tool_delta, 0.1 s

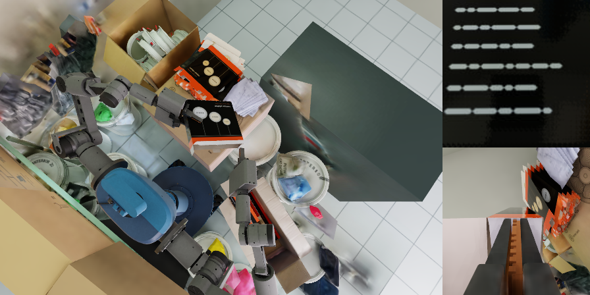R 80 849 178, 3 30 95, -34 90 -27, 0. L -81 818 274, 88 19 -44, -34 89 -30, 41. Camera 1113, 1 98 22, 100 -1 0

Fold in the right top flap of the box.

R494501505500500500500 L502499500500500501487
